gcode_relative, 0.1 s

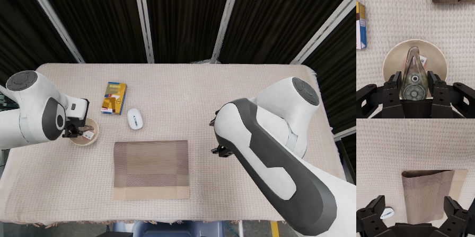R 440 -145 212, -3 37 -93, -100 -5 1, 85. L 487 354 101, -1 1 -100, -100 -3 1, 37. Camera 243 -24 842, 38 0 -93, 5 -100 2

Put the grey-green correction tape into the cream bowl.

T2 G91 G1 X-0.2 Y0.7 Z-0.3 A0.0 B0.0 C0.0 S0.3
